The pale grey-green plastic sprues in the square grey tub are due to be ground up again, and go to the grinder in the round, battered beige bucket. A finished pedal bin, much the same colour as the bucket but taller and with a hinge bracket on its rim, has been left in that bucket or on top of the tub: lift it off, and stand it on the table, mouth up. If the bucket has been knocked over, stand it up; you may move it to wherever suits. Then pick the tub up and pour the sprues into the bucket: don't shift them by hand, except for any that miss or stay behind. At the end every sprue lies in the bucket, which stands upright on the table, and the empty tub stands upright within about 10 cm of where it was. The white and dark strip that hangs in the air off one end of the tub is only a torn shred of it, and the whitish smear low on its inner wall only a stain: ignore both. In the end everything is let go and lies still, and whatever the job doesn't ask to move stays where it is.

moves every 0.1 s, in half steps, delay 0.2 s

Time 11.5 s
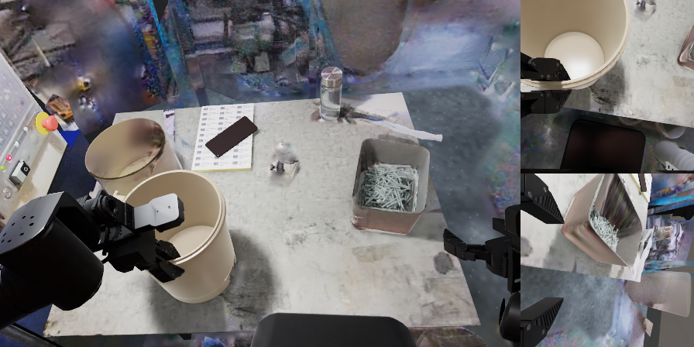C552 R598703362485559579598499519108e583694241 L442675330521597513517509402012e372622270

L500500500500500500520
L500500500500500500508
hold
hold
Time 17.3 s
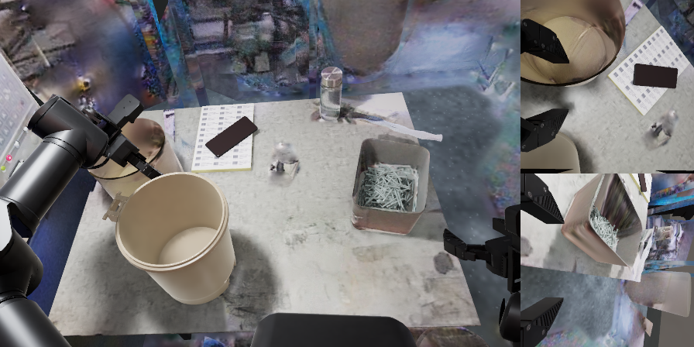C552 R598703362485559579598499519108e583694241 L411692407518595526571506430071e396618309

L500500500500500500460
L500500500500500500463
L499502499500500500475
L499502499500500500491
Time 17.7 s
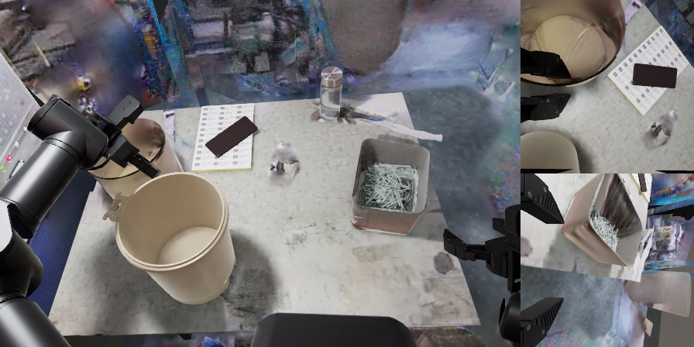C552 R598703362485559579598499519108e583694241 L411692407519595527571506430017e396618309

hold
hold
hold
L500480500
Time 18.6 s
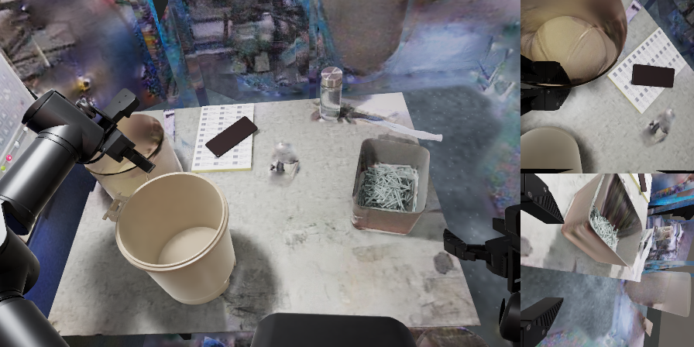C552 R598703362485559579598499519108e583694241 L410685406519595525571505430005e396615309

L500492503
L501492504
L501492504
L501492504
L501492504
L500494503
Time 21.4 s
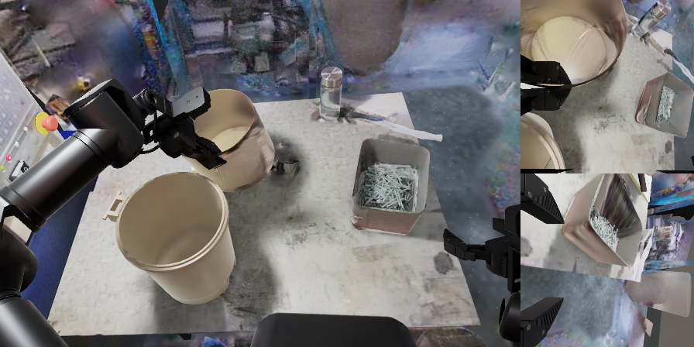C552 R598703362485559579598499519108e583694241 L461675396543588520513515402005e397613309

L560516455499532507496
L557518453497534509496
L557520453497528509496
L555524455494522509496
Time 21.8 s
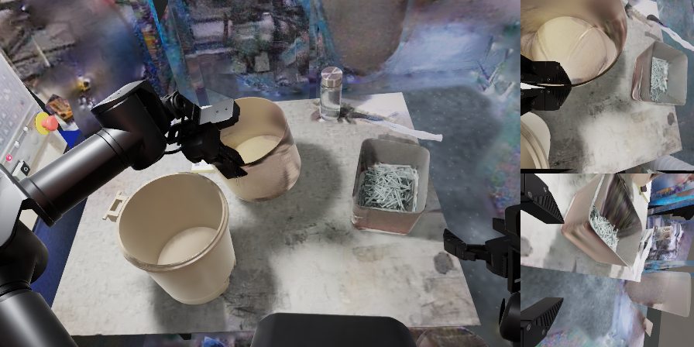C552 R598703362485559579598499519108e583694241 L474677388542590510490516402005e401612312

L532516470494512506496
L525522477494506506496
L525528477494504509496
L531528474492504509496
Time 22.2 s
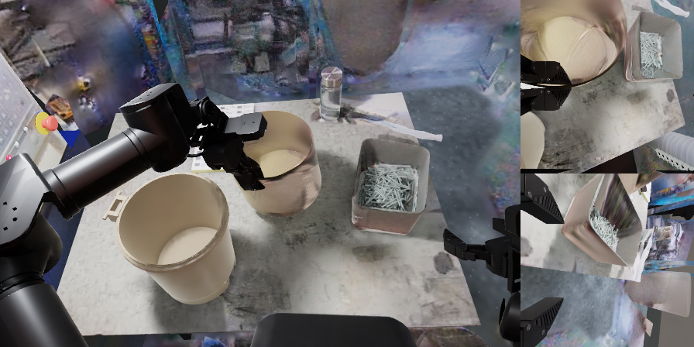C552 R598703362485559579598499519108e583694241 L483680381538593503477512403005e406612315

L517518486494502506496
L504520493
L499524499
L500526497
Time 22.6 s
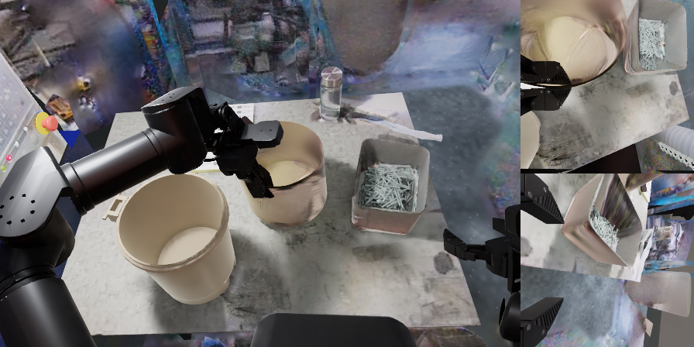C552 R598703362485559579598499519108e583694241 L487684377533594498474508404005e410612317

L500522497
L500518497499500501496
L500518497
L501516499
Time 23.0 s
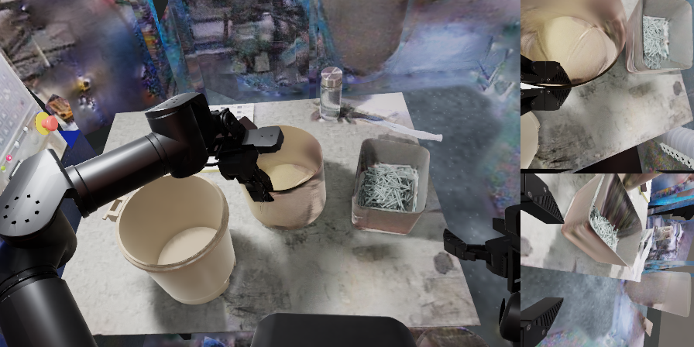C552 R598703362485559579598499519108e583694241 L487688377533594498474507404005e410613318

L500518500499500501496
L501512499
L500508497
L500504497
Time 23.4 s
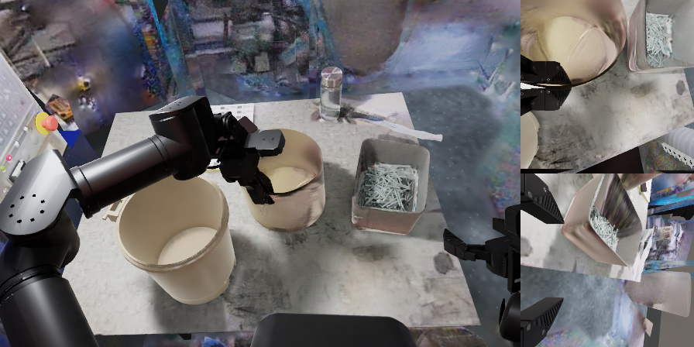C552 R598703362485559579598499519108e583694241 L487691377532595498474506404005e411614318

L500504497
L500504497
L500504497
hold
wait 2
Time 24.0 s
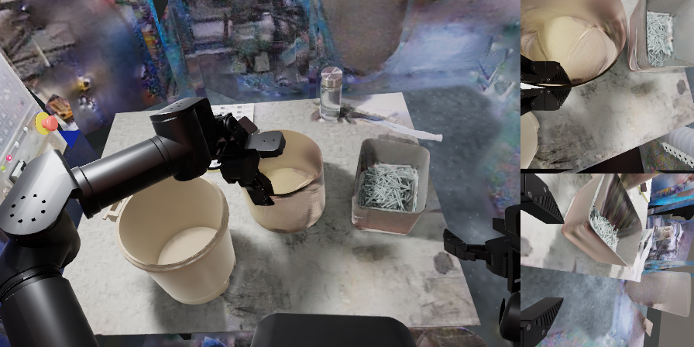C552 R598703362485559579598499519108e583694241 L487691377532595498474506404005e411614318

hold
L500500500500500500532
L500500500500500500532
L500500500497500500525
L499502499497500500510
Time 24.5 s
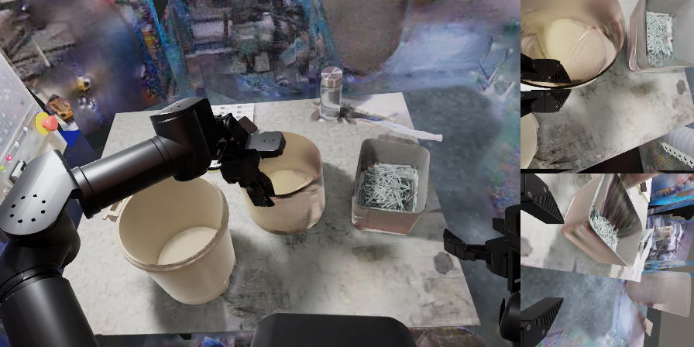C552 R598703362485559579598499519108e583694241 L487691377532595498474507404018e411614318

hold
hold
hold
hold
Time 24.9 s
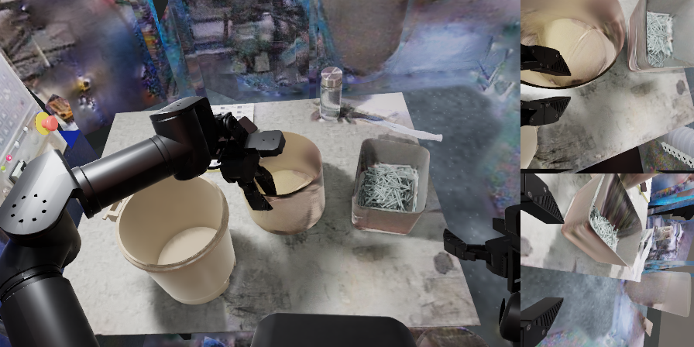C552 R598703362485559579598499519108e583694241 L487691377532595497474506404035e411614318

R494496509500494492468 L497494500500500500520
R487490516500488486468 L494486500500500500520
R487490516500480477473 L492476503500500500515
R490492513500476472487 L492472503500500500506
R494498509498474470500 L492470503
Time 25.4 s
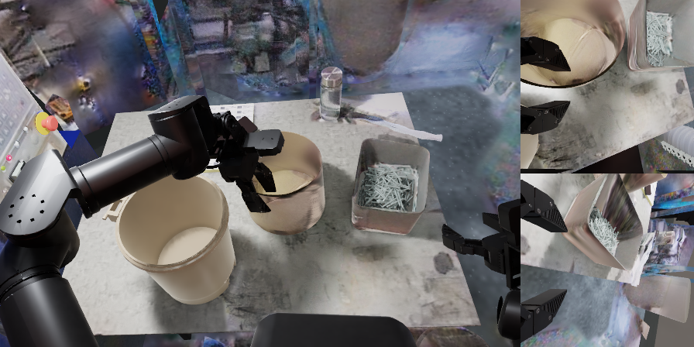C552 R597702364485560578597492525084e587692241 L486690377532595497474505404052e410614318

R493500507497472472500 L490468504
R497500506495474470500 L490468504
R496500507497474469500 L490470504
R493500507498472470500 L490470504
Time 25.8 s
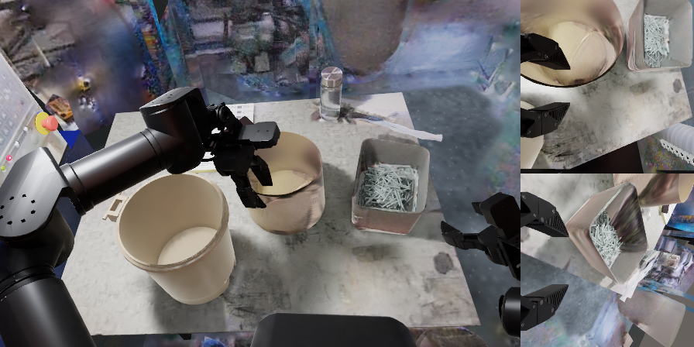C552 R595700367483564575587473542077e599687241 L485684377532595496474505404055e409611317

R496500504497474472500 L490470504
R499500504495474470500 L490468504
R496498507495472470500 L490468504
R497496509498474470500 L490470504
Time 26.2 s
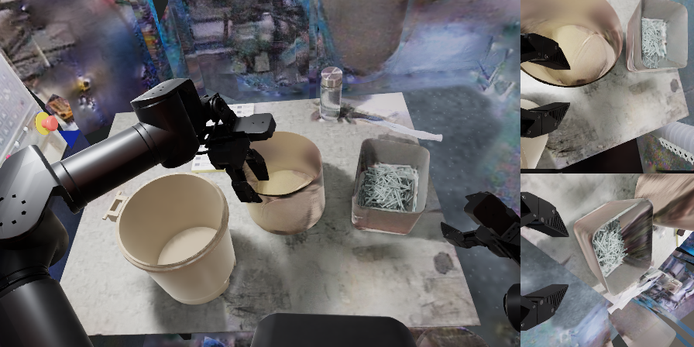C552 R594699368483568571569457558077e610679242 L483679377532595496473505404055e408609316

R499496510498474470500 L489470503
R496498507497472472500 L487470502501496499500
R499494510498474470500 L486470500501494499500
R499496510498474470500 L486474495501494499500
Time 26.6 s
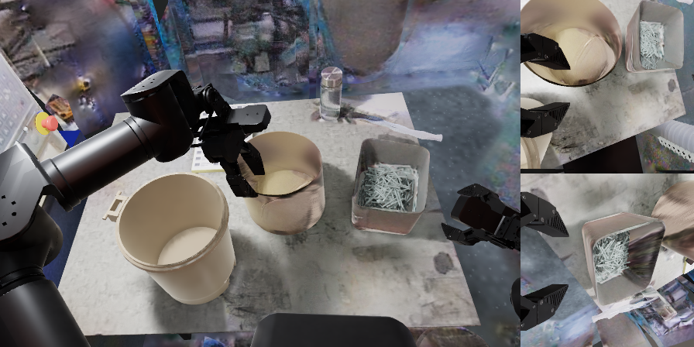C552 R593698370484573567546446570077e619670244 L481673377532595497474505404055e407607315

R497496509497472472500 L486476492501492499500
R500494508497474472500 L484476490503490497500
R499494510498474470500 L484476490504492499500
R496494510498474470500 L484478487504492499500
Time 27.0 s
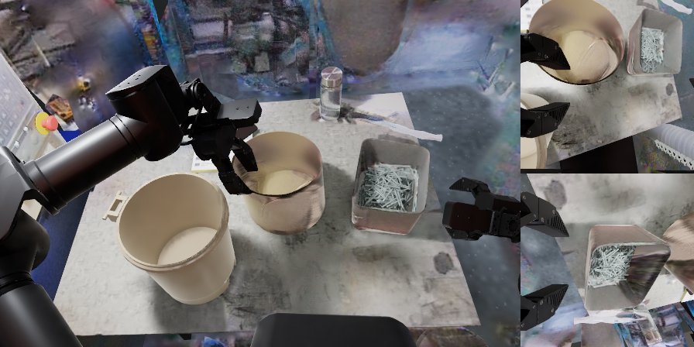C552 R592697371487577562519440578077e626661248 L478668376533594499479506402055e404605312

R499494510497474472500 L486480486503492497500
R499492510497474472500 L483482486501492499500
R500492511498474470500 L483482486503492500500
R497492511498472470500 L483482483504492499500
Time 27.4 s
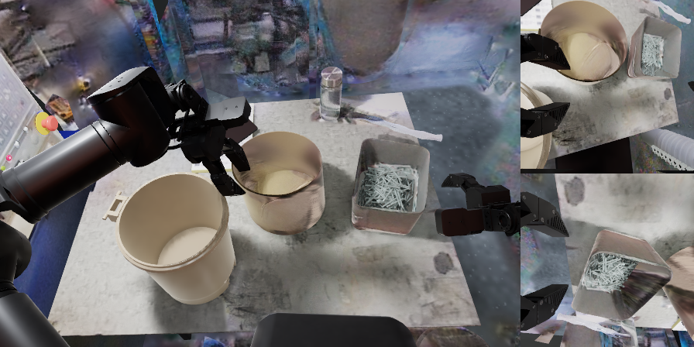C552 R590696373491580559491441580077e629653253 L474664373535594502485508401055e398604308

R499494513498474473500 L483484483503492497500
R499492513498474473500 L483484483503492497500
R497492511500474472500 L483484483503492497500
R495492514500474472500 L483484483504492499500
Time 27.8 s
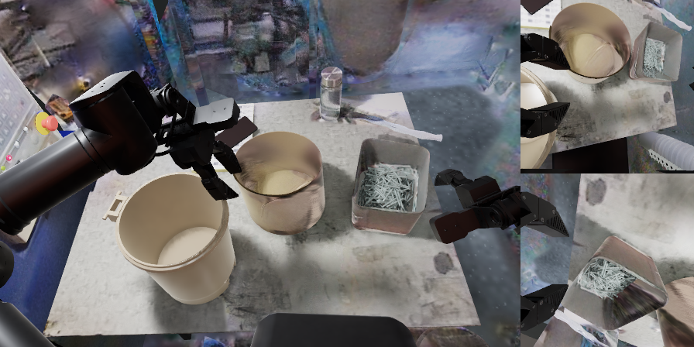C552 R590695375497583556463447576077e630650258 L471662369536593506491509401055e394604303

R493494513498472473500 L483486483503492500500
R493492513498472473500 L483486483501492499500
R496492513498474473500 L483486483503492497500
R492492514498474473500 L483486483504492499500
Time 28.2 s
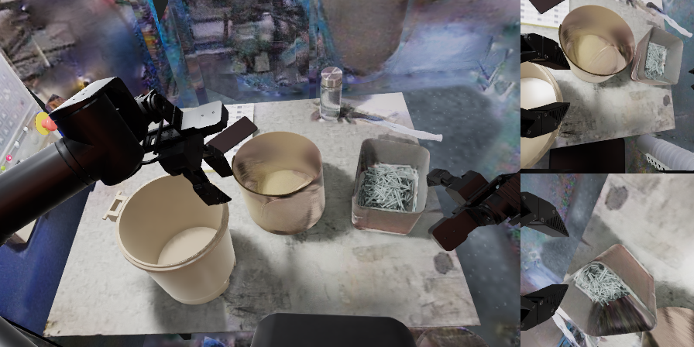C552 R589694377503583555438458566077e629649264 L467659366536593509497511401055e389604299

R492492514498474473500 L481484482504492499500
R489492514500472475500 L483484483503494497500
R492492514500474475500 L481484485501494499500
R496494510498486484500 L490490490
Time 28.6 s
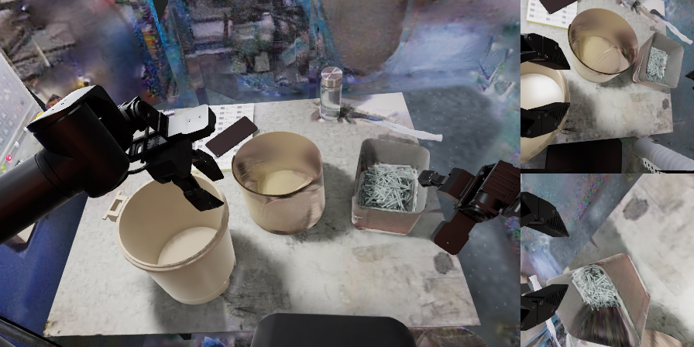C552 R587693379509583555419474552077e627648270 L463657362537592513503513401055e385605294

R492494511498486487500 L491490492503496500500
R492496511498484484500 L490492490
R492496511500484486500 L490490493
R493496507500490492500 L493492493
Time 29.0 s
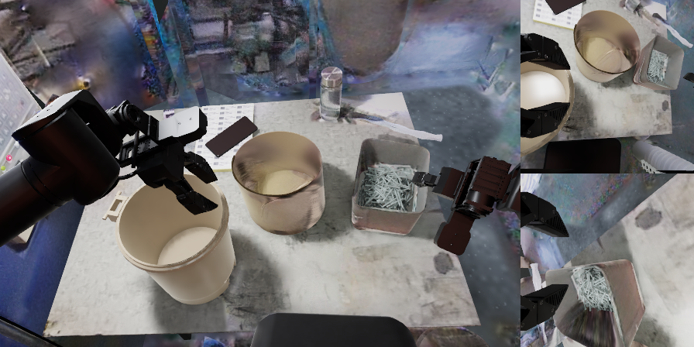C552 R586692381512582556410486540077e625648275 L461655359537592515506513401055e383606291

R492496509500494494500 L493494496
R490498510500494494500 L494494497
R490498510500492494500 L494496497
R492498509500494494500 L494496497
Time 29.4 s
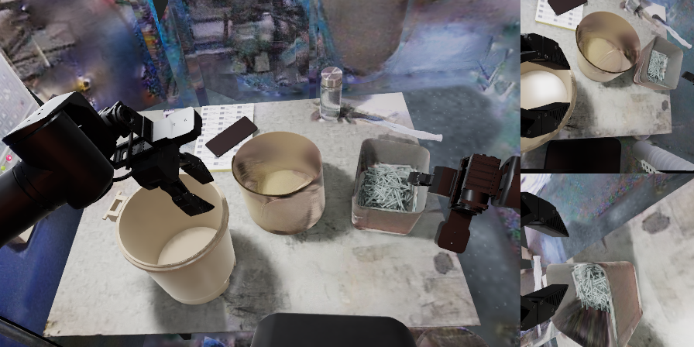C552 R584691382513582556406492534077e623647279 L460653358537592515506514401055e382606289

R494498506 L496498499
hold
hold
hold
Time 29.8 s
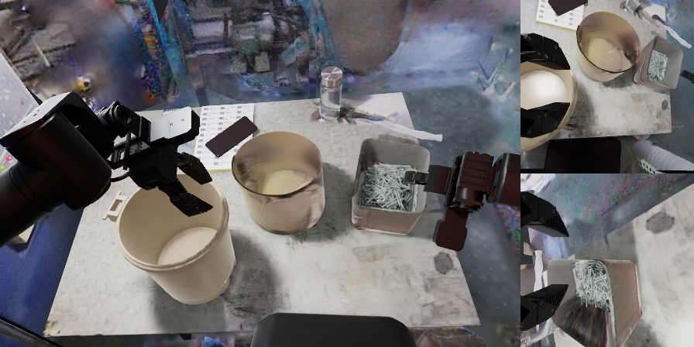C552 R583691384514581557405495531077e622648281 L459653358537592515506514401055e382606289

R504516507
R506532514
R507548521
R507556527
R509560531
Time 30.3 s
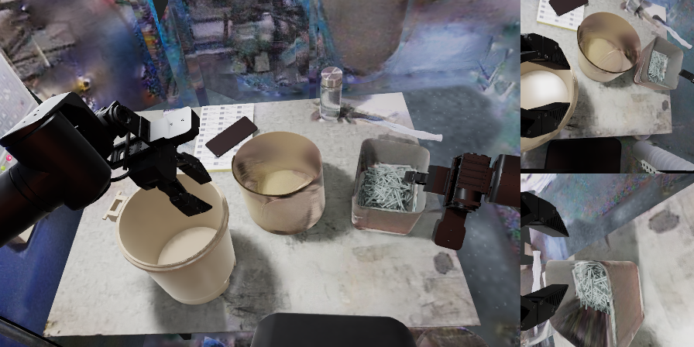C552 R584695386514581557405495531077e621649281 L459653358537592515506514401055e382606289

R507558532
R505544524
R502528518
R502514510500500500460
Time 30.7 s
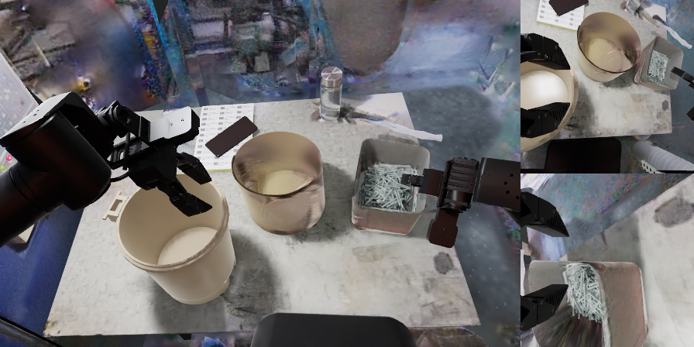C552 R586706393514581557405495531077e617651284 L459653358537592515506514401055e382606289

R500504503500500500460
R499500501500500500460
R499500501500500500460
R500500500500500500462
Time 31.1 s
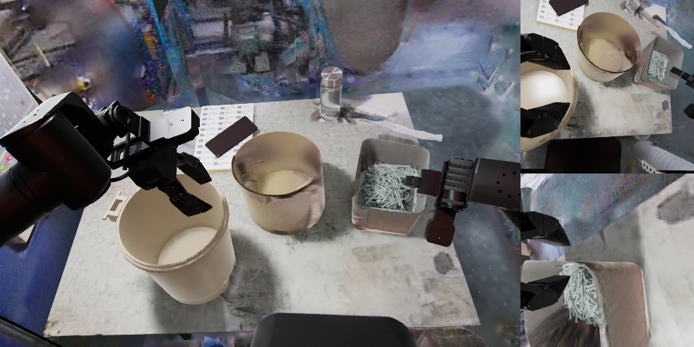C552 R586708394514581557405495531044e616652286 L459653358537592515506514401055e382606289

R500500500500500500474
R500500500500500500490
hold
hold
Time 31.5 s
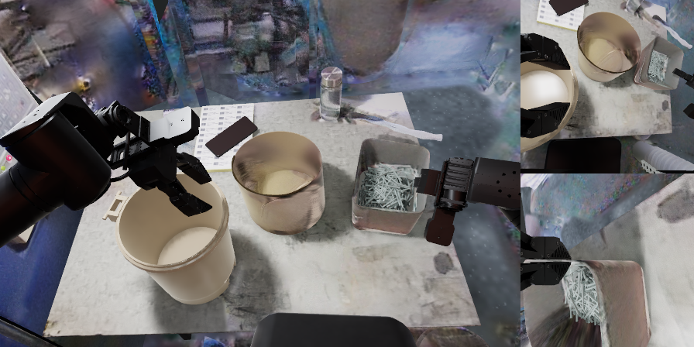C552 R586708395514581557405495531003e616652286 L459653358537592515506514401055e382606289

hold
R501482499
R501462499
R501442501
R499426507
R499446510
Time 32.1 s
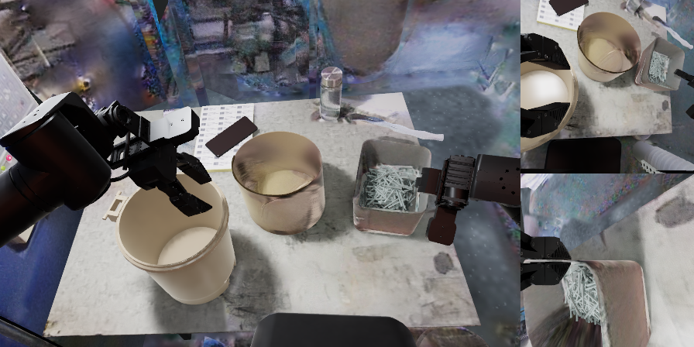C552 R586706393515582555405497531003e616651286 L459653358537592515506514401055e382606289

R499472510
R499488504
R499490504
R499490504
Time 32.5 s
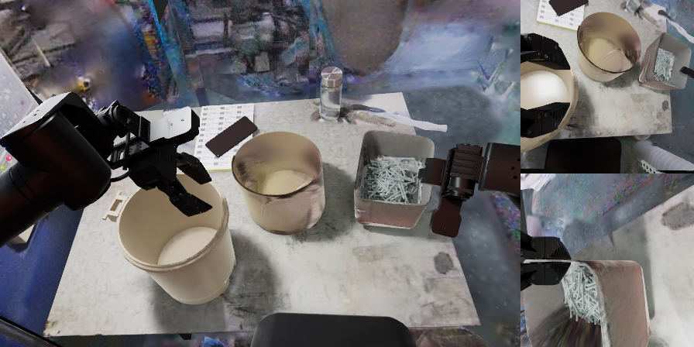C552 R586699394515582556405496531003e616649287 L459653358537592515506514401055e382606289

R499490504
R499490504
R500494503
hold
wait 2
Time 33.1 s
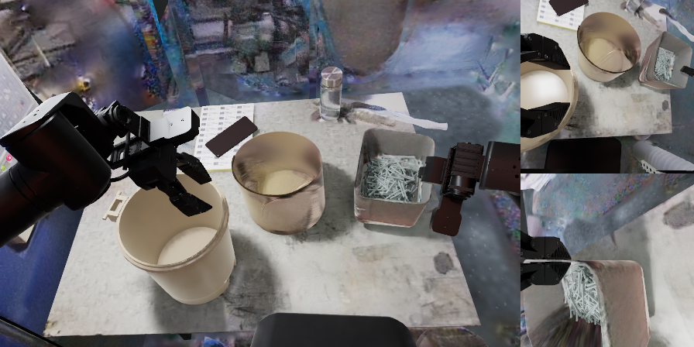C552 R586698394514581557405495531003e616648288 L459653358537592515506514401055e382606289

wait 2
R492474517503498497498
R486450534507496493498
R474426555515494484498
R467418565521492476498
R454414567522490474498
R451414564522490474498
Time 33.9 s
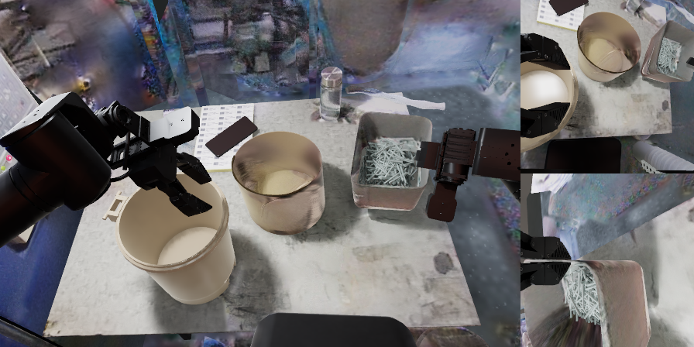C552 R583686403519575563404501528003e612646293 L459653358537592515506514401055e382606289

R447414560521490476498
R444412557521490476498
R437412553521492476498
R434414547521492476498
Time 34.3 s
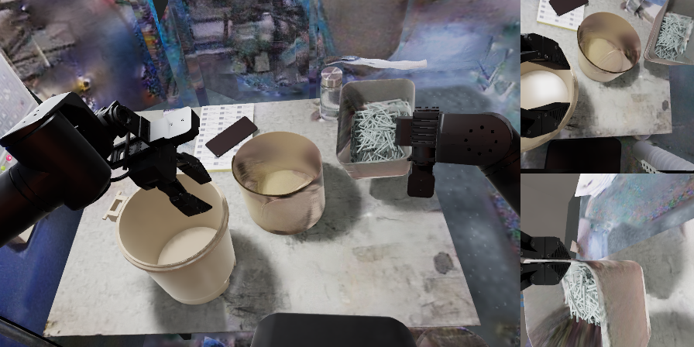C552 R574668416527559576404515523003e604641303 L459653358537592515506514401055e382606289

R428416539522490474498
R427416535524490473498
R423424525524490470498
R421430518524490470498
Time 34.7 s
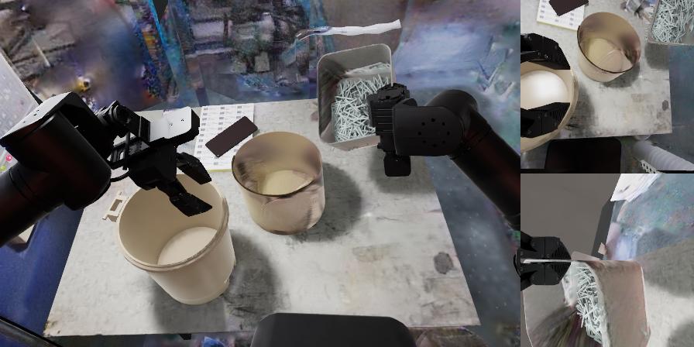C552 R561650425531541586406528520003e594635310 L459653358537592515506514401055e382606289

R442458508517494480498
R463480500510496490498
R480492500506498491498
R483492500506498491498
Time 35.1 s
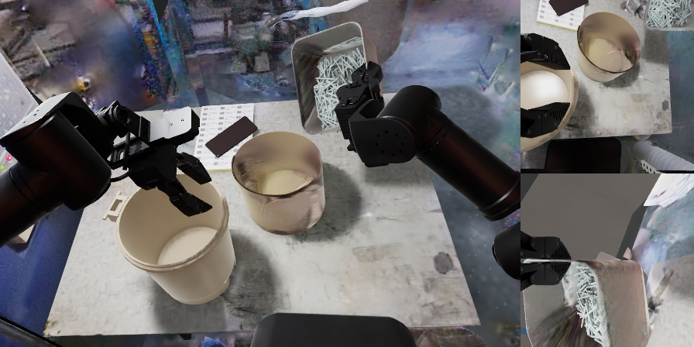C552 R548638428530524592410539519003e587631314 L459653358537592515506514401055e382606289

R483492500506500494498
R484494499506500494498
R486494500504500493498
R486494500503500494498
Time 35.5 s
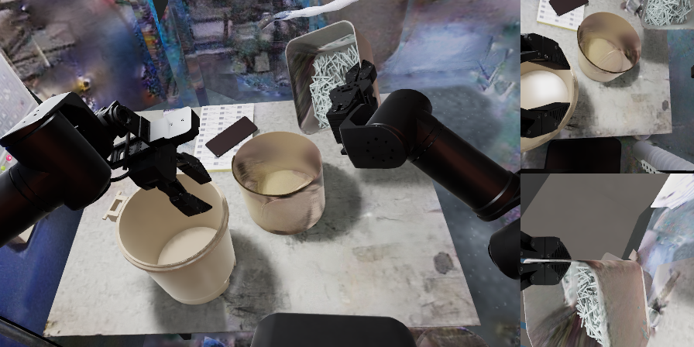C552 R544637428530519593412542520003e585631314 L459653358537592515506514401055e382606289

R492494500
hold
R504500501
hold
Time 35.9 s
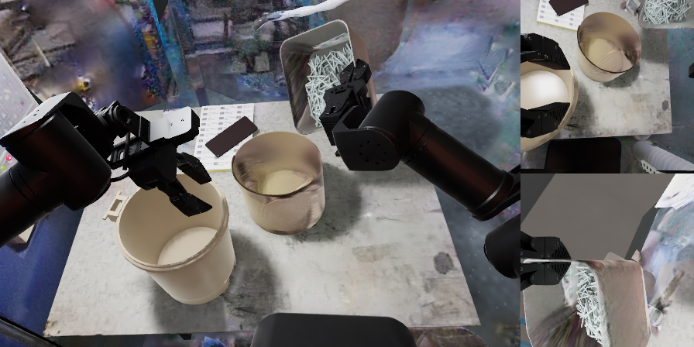C552 R542636428530518594412544519003e584631315 L459653358537592515506514401055e382606289

hold
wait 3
R482492499508496494498
R463484498515494487498
R438486489521490481498
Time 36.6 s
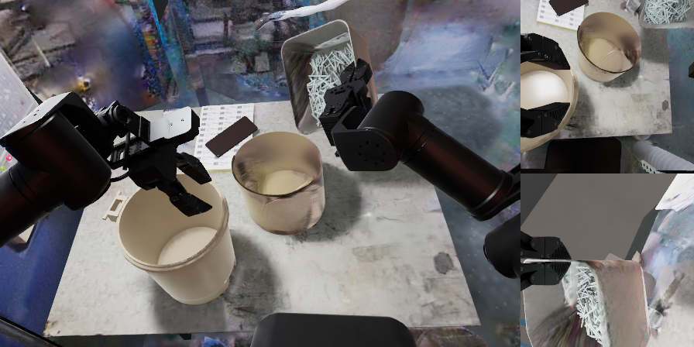C552 R542635429531515594413545521003e583631315 L459653358537592515506514401055e382606289

R429488484525488480498
R428492477527486478498
R430496471528488477498
R440500467527490478498
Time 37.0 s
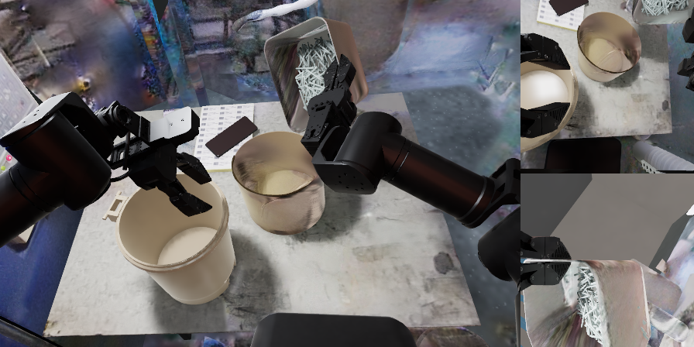C552 R531630427525495597418552524003e581633315 L459653358537592515506514401055e382606289

R449504467524488481498
R461508468522490486498
R473510468520492486498
R477514469517494488498
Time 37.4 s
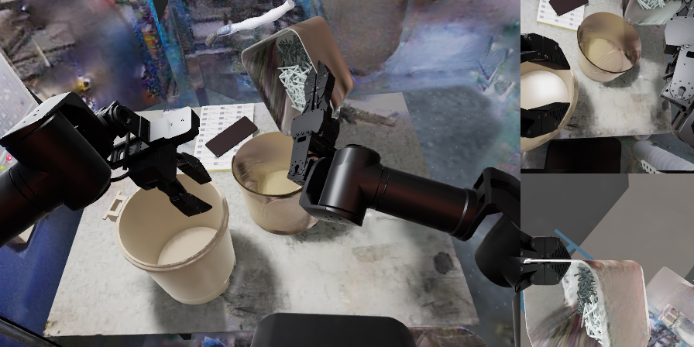C552 R519628420516472595424558530003e581637314 L459653358537592515506514401055e382606289

R478512471517494488498
R478512471517494488498
R481512471515494490498
R481514471515492490498
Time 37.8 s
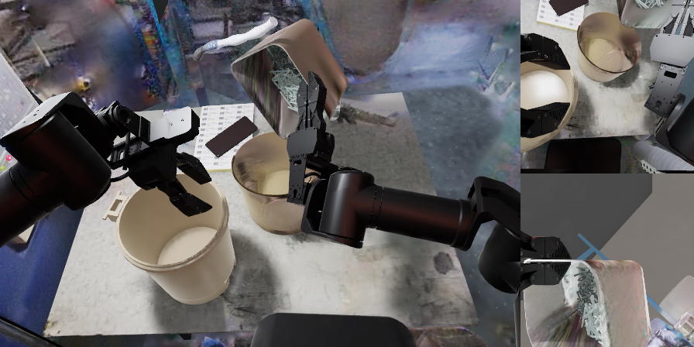C552 R514629414508458590428561535003e582639314 L459653358537592515506514401055e382606289

R481514471518494490498
R484516470518494490498
R484518470515494490498
R485520469515494490498
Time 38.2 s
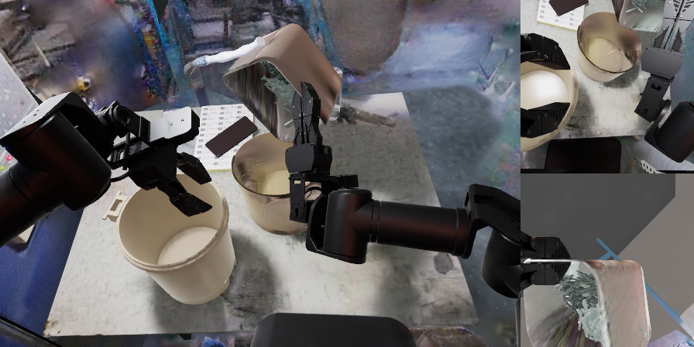C552 R510630408500446584431560539003e582641313 L459653358537592515506514401055e382606289

R487522470517494491498
R487526468518494490498
R487528468518494490498
R488524478513496493498e497526492
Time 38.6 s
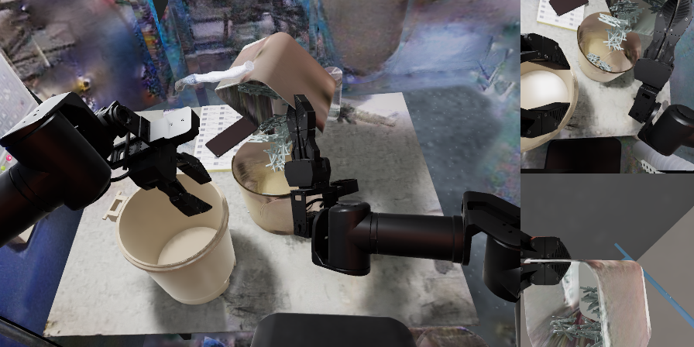C552 R506632401492435575433559545003e582644312 L459653358537592515506514401055e382606289

R493522482508498494498e497524492
R494520483507498496498
R496518484507496496498
R496518487507498496498
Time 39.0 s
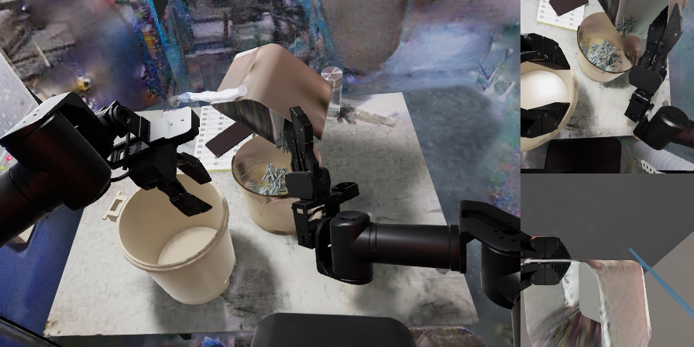C552 R504634396487427567434557549003e582647311 L459653358537592515506514401055e382606289

R497518489506500497498
R496516490504498496498
R494516489504498496498
R498514490506498497498
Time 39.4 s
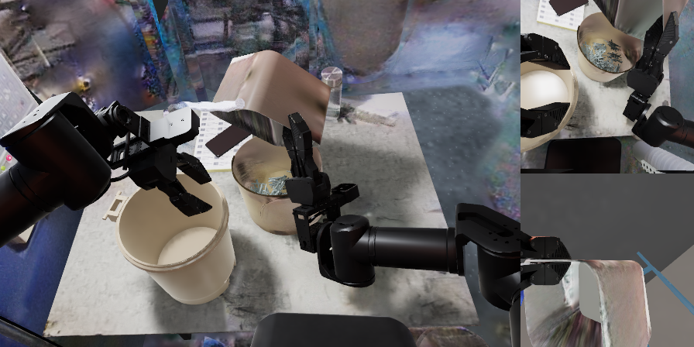C552 R503636393484424562434556551003e581648311 L459653358537592515506514401055e382606289

R500512494
R500512500
R501510501
R501508501
